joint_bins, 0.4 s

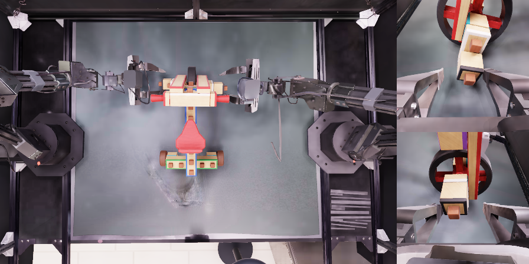R joints -34 2 53 -45 -31 6, 178 -83 88, 15 86 -49, 95 2 33, 53. L joints 46 16 53 52 -47 -9, 203 109 32, 10 -86 -49, -98 -1 -18, 54. Camera 0 -1 846, 4 -1 -100, -1 -100 1

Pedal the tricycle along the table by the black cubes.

128 128 128 128 128 128 255 128 129 127 128 128 128 254
